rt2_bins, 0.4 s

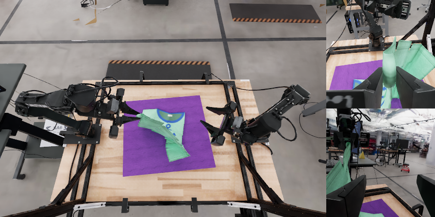R -32 -155 384, 43 89 14, 89 -44 11, 56. L -39 108 399, -3 -93 -36, -100 5 -6, 12. Camera -253 8 928, 42 0 -91, -1 -100 -1

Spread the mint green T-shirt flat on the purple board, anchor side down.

0 128 128 128 128 128 128 79 136 124 146 134 128 137 255
